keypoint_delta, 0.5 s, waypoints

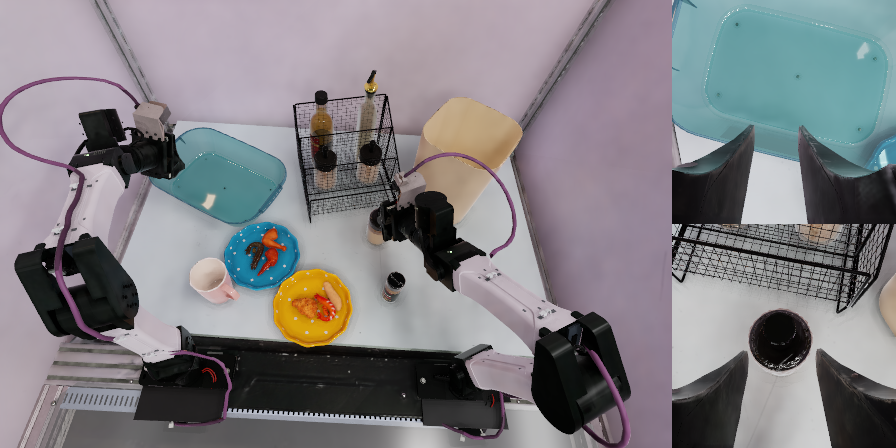R 145 711 452, -36 44 82, 92 0 40, 48. L -371 658 561, 23 59 77, 96 -1 -28, 31. Camera 864, 2 86 51, 100 -2 0

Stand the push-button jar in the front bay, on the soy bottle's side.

R487522529493491501500491505 L500500500496500501504500499
